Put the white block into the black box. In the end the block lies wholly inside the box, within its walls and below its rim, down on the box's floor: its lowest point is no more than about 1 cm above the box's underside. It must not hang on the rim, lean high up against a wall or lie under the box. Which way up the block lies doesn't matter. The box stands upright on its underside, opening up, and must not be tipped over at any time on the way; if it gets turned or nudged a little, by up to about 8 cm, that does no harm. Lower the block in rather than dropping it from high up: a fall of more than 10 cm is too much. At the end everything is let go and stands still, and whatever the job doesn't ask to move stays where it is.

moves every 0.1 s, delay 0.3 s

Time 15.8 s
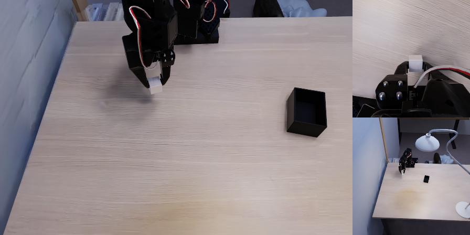C558 R496587318498600494406495466018

R524496497500488500490
R523497497499489500490
R531496495498486500490
R524496496499489500490
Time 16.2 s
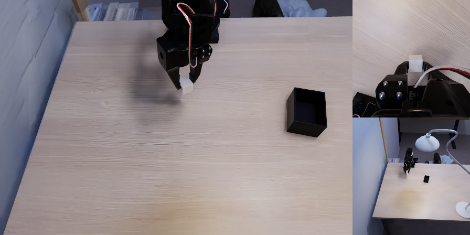C558 R506586318499600493413496450018

R523496496499489500490
R531498496499485500490
R524498497499488500490
R523499497499489500490
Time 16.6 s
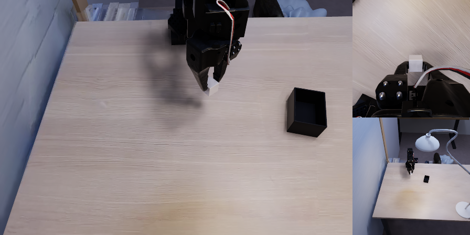C558 R516585316501599490423494437018

R531499495498485499490
R524499497499488499490
R524499496498489499490
R532500494498485499490
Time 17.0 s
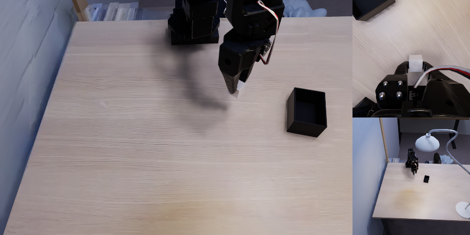C558 R528585315504599489437494422018

R525500496499488500490
R521501497499490500490
R524501497499488500490
R525501498499487500490
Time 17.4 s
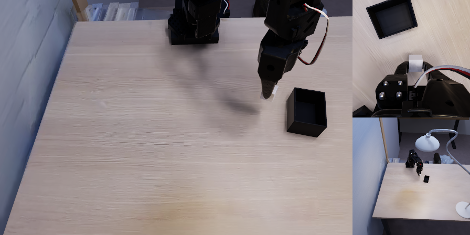C558 R538585313507599487450492414018

R513500499499493500490
R511500500499494500490
R512501499499493500490
R512502500500493500490
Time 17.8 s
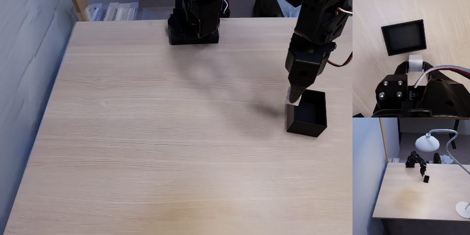C558 R546586312509599487462491408018

R510501500500494501490
R509500500500495500490
R508500500500496500490
R508501501500495500490
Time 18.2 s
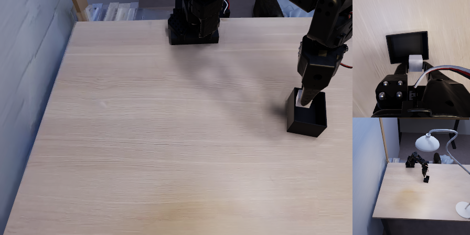C558 R551587311510599486469490406018

R508500501500495500490
R506499501500496500490
R503499501
hold
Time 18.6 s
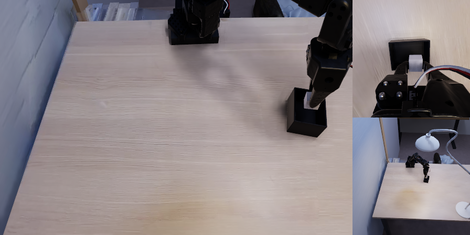C558 R554588311511598486473490404018

R501499502
R501499502
hold
hold
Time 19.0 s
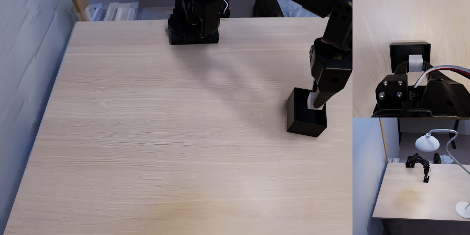C558 R554588311511598486474489404018

hold
R500509500
R501517500501500501490
R501518500
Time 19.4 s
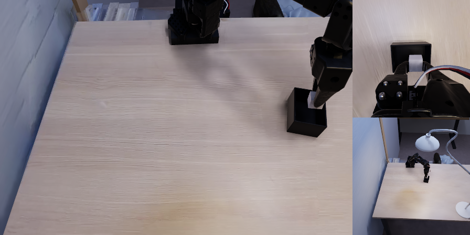C558 R554587311511598486475489404018

R501514500
R501511500
R501509500
R501509500
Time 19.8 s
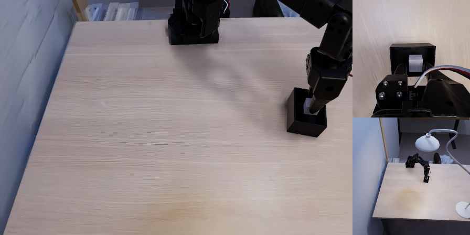C558 R555593311510599488476490403018

R501509500
R501508499
R501508500
R501505500
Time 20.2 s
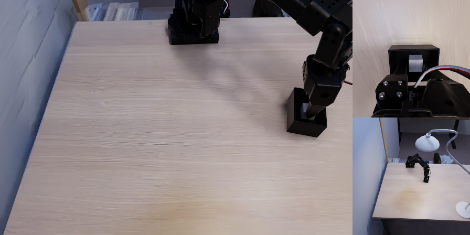C558 R555597311510599488476490403018

R500503500
hold
hold
hold
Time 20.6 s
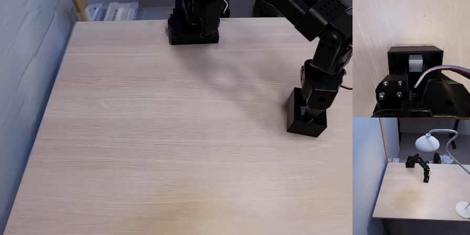C558 R555598311510599488476490403018

R500501499500500500514
R500500500500500500507
R500500500500500500505
hold
hold
